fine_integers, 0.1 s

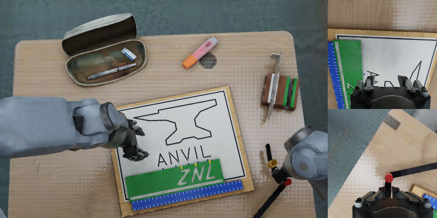R 304 -253 47, 4 3 -100, -54 84 1, 14. L 389 87 69, 5 -36 -93, 98 18 -2, 52. Camera 110 50 1324, 28 -1 -96, -4 -100 0
30383,-25285,4651,-8752,29641,319,1398,38909,8743,6948,18163,21952,-3626,5245

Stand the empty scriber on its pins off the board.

30349,-25249,4563,-8771,29620,315,0,35664,6830,7234,18467,22033,-3664,5880
